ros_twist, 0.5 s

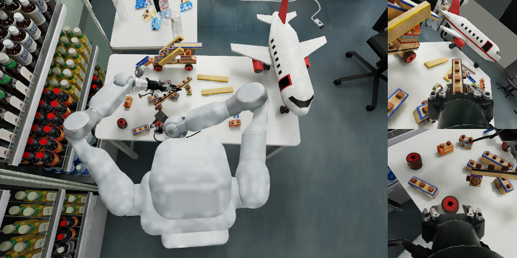R 403 144 52, 36 34 -87, 71 -71 1, 68. L 588 27 119, 2 -92 -40, -75 -28 60, 31. Camera -27 -25 1216, 32 -1 -95, -6 -100 -1

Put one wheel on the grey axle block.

right_twist: {linear: {x: 0.009, y: 0.010, z: -0.024}, angular: {x: 0.00, y: 0.00, z: 0.00}}
right_gripper: {position: 0.064}
left_twist: {linear: {x: 0.000, y: 0.000, z: 0.000}, angular: {x: 0.00, y: 0.00, z: 0.00}}
left_gripper: {position: 0.000}
